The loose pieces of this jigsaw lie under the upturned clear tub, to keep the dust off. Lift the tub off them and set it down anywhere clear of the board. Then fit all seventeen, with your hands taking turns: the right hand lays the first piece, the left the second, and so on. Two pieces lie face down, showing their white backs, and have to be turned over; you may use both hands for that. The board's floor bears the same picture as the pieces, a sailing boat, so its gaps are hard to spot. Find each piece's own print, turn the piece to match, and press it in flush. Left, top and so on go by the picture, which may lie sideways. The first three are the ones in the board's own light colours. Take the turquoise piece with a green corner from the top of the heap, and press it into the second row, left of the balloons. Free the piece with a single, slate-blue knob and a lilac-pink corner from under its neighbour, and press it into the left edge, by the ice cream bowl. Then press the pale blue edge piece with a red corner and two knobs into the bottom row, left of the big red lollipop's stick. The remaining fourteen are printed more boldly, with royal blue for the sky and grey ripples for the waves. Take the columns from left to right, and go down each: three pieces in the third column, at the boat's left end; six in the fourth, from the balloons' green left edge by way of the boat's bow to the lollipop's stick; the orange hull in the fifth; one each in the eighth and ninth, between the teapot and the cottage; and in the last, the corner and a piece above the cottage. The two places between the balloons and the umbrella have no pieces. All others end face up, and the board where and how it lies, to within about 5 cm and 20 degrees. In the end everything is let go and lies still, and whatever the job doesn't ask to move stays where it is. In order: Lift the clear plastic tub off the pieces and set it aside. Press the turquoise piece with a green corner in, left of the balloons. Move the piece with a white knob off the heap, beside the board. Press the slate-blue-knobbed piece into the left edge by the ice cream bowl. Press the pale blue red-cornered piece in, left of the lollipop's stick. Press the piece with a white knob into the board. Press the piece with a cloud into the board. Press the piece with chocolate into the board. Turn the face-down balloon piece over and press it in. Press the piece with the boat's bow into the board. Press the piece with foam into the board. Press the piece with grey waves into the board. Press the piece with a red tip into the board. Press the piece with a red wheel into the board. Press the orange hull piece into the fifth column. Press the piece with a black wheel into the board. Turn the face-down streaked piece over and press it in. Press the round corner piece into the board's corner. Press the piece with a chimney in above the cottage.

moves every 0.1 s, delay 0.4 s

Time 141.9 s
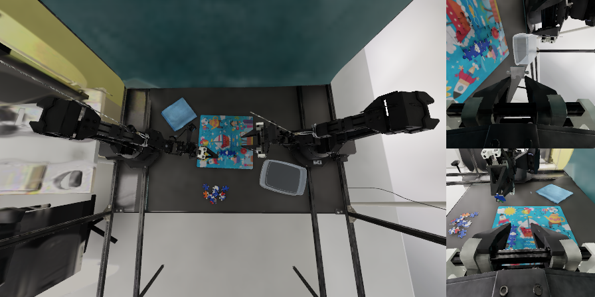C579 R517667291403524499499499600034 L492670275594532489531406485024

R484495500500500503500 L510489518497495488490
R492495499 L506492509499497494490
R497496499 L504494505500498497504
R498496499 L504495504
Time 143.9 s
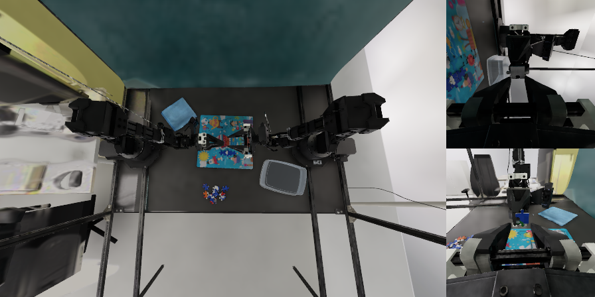C579 R503665291400502498498500600034 L499665288600500501500400501024

R487499504
R488503503 L500500500500500500490
R493505503
R496505503 L500500500500500500504
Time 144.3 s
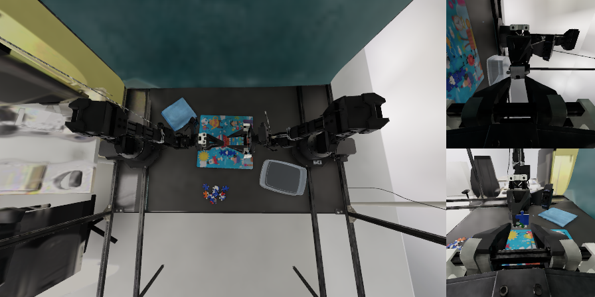C579 R502663291400500498498500600034 L499665288600500501500400501024

R498506503
R499506503 L500500500500500500490
R499505503
R499505503 L500500500500500500504
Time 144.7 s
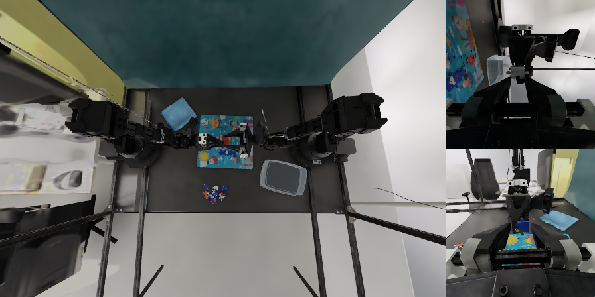C579 R498662291400499498498501600034 L499665288600500501500400501024

R500504502
R500503502 L500500500500500500490
R500502501
L500500500500500500504
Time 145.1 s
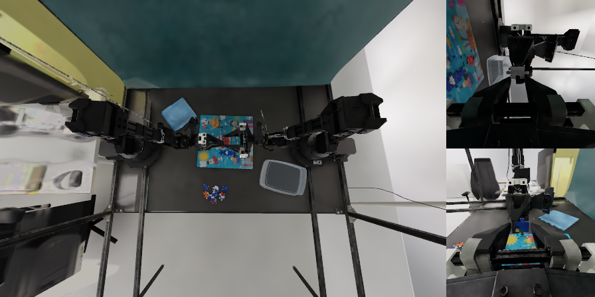C579 R498663291400500498498501600034 L499665288600500501500400501024

hold
L500500500500500500490
R500500500500500500483
R500500500500500500483
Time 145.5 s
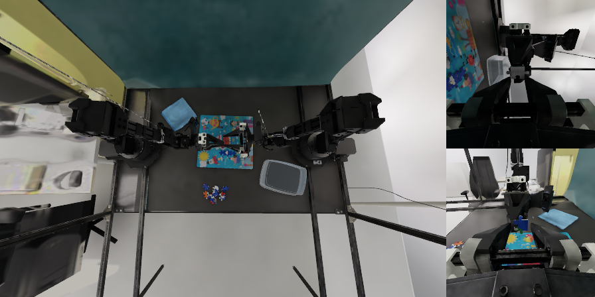C579 R498664291400500498498501600034 L499665288600500501500400501024

R500499500500500500490 L500500500500500500504
R500500500500500500493
R500500500500500500493 L500500500500500500490
R500500500500500500493
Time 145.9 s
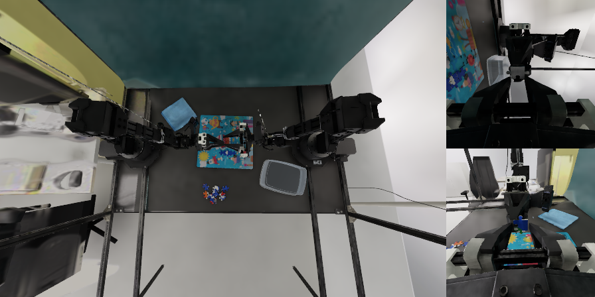C579 R498664292400501498498501600027 L499665288600500501500400501024

L500500500500500500504
hold
L500500500500500500514
L500500500500500500510
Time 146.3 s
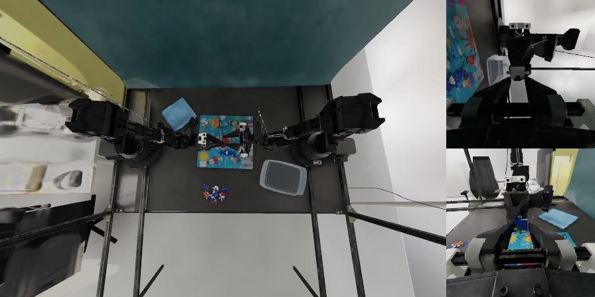C579 R498664292400501499499501600026 L499665288600500501500400501024

L500500500500500500505
hold
hold
hold
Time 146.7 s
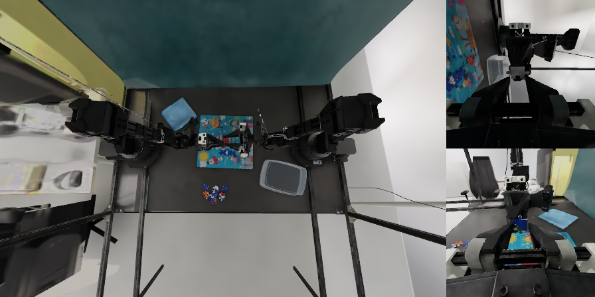C579 R498664292400501499499501600026 L499665288600500501500400501031

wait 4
L486500500
L473500499
L471508480495505514500
L477515461491510528500
R512502500502500497490 L489524443489512539500
R512502500502500497490 L494519454493509529500
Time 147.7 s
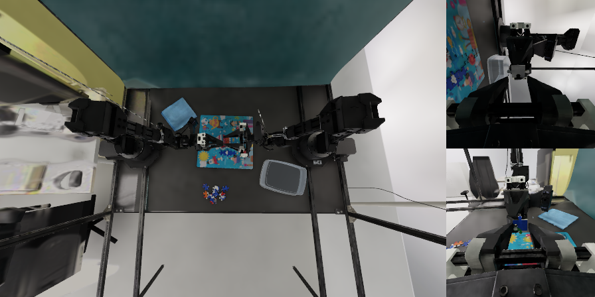C579 R498664292400501499499501600026 L498665288600500501500400501034

R522503500504500495490 L502517451494508531500
R522511502516498482490 L508520445494506539500
R520518503526497469490 L509523432495506547500
R513524504532494461490 L508525424499504550500
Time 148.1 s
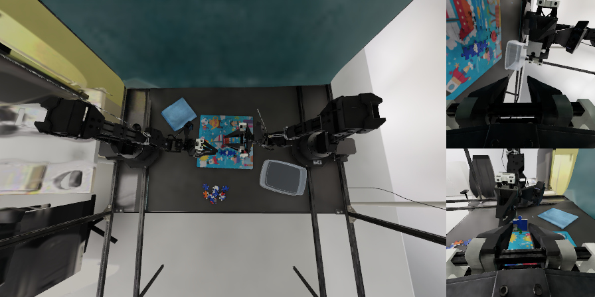C579 R499664292400502498498500600026 L490670277595531491531405509034

R508526502532491458490 L506526425504502551500
R498523503530485459490 L506525429510500548500
R492522500527481459490 L506523431513498546500
R483522504526475460490 L504524444514497537500
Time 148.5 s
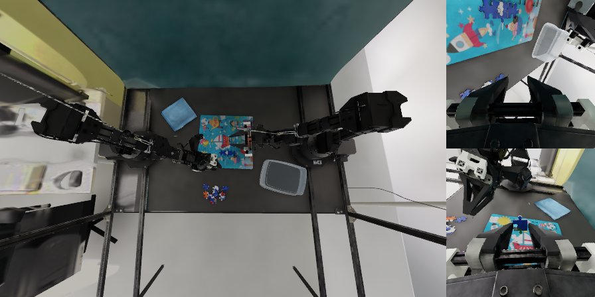C579 R505669293404527499493478597026 L493678258569570482572432513034

R476524502523471460490 L502526455513497528500
R465525501516469462490 L500522474507498515500
R457525503514467463490 L499518488503499506500
R450525504510464465490 L500507495
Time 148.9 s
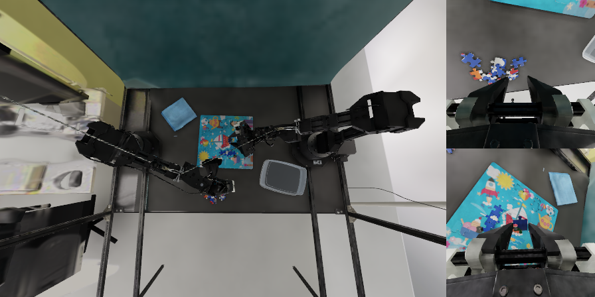C579 R504678295429571503457454578025 L496689234518598492598482509034

R447523505507463467490 L500499497
R452521499503471474490 L501494497
R458518492501479482490 L500493497
R470511486500489491504 L500493497
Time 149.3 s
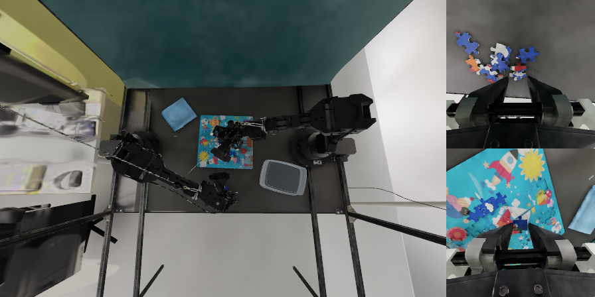C579 R492688296470595501413472539025 L496699225499600501600501509034

R479505482500495497500 L501494498
R487497485500497501490 L500495499
R493493489 L500495499
R497493493499499501504 L500497499
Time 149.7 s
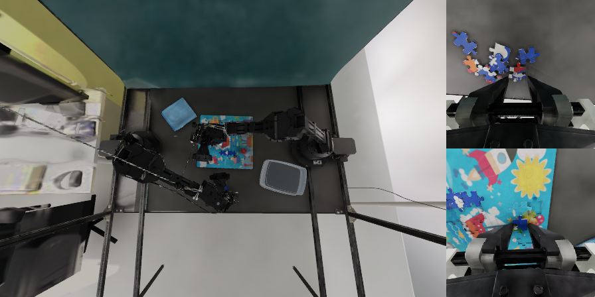C579 R477697297499600501400499509025 L496699225499600501600501510034

R498493494 L500497499
R498493494499499501490 L500497499
R498493494 L500497499
R498493495500499501504 L500498499
